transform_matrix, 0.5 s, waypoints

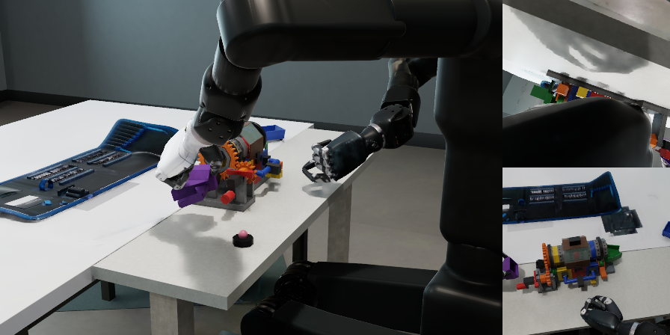R 371 5 44, 89 6 -46, -23 92 -32, 0, tips -33 95 165, -34 123 173, -33 94 115, -52 95 113, -70 99 108. L 450 257 96, 7 -72 -69, 96 24 -15, 50, tips 3 84 166, 5 153 179, 14 99 111, 32 102 111, 50 107 111. Camera -226 1169 466, 50 -81 -30, -85 -53 0
right matrix: -0.401 -0.232 0.886 0.371 -0.394 0.917 0.062 0.005 -0.827 -0.324 -0.459 0.044; gripper: 0.000; thumb: -0.033 0.095 0.165; index: -0.034 0.123 0.173; middle: -0.033 0.094 0.115; ring: -0.052 0.095 0.113; little: -0.070 0.099 0.108
left matrix: -0.270 0.960 0.070 0.450 0.653 0.236 -0.719 0.257 -0.707 -0.149 -0.691 0.096; gripper: 0.050; thumb: 0.003 0.084 0.166; index: 0.005 0.153 0.179; middle: 0.014 0.099 0.111; ring: 0.032 0.102 0.111; little: 0.050 0.107 0.111

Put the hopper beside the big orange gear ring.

right matrix: -0.444 -0.514 0.734 0.317 -0.178 0.854 0.490 0.048 -0.878 0.086 -0.470 0.145; gripper: 0.067; thumb: -0.034 0.078 0.169; index: -0.036 0.154 0.179
left matrix: -0.400 0.845 -0.355 0.394 0.311 -0.240 -0.920 0.194 -0.862 -0.478 -0.166 0.185; gripper: 0.000; index: 0.005 0.152 0.179
